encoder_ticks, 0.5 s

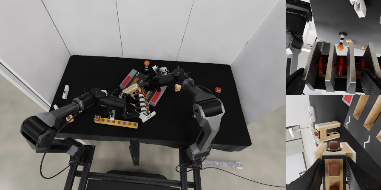R joints 16 105 -73 67 62 -15, 331 -21 164, 0 86 -51, -5 -51 -86, 31. L joints -33 78 -45 -75 51 -87, 182 5 186, -3 -88 -47, 97 8 -21, 73. Camera -158 -24 922, 50 0 -87, 3 -100 2
2229,3240,1221,2810,2756,1882,31,1676,2936,1535,1199,2629,1061,73

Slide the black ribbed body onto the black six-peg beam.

2219,3244,1220,2811,2732,1905,0,1689,2939,1529,1193,2613,1060,72
